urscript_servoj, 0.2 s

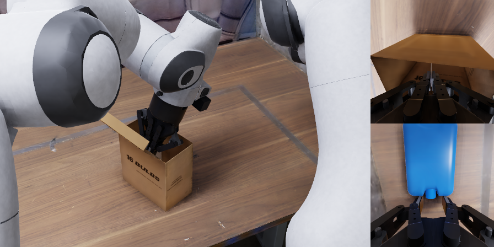R joints -9 41 -33 -109 33 139 80, 473 -652 30, -1 0 -100, 10 99 0, 38. L joints -26 33 -19 -99 32 115 -38, 496 -124 118, 9 35 -93, -92 -32 -21, 3. Camera -221 134 806, 70 -34 -63, -43 -90 0
servoj([-0.1517, 0.7134, -0.5792, -1.8953, 0.5710, 2.4282, 1.3933]) # right
rq_move(140) # right
servoj([-0.4619, 0.5736, -0.3334, -1.7290, 0.5576, 2.0109, -0.6593]) # left
rq_move(246) # left

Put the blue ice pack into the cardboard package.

servoj([-0.1690, 0.7258, -0.5672, -1.8926, 0.5834, 2.4424, 1.3704]) # right
servoj([-0.4829, 0.6096, -0.3128, -1.7078, 0.5924, 2.0187, -0.6955]) # left
rq_move(254) # left
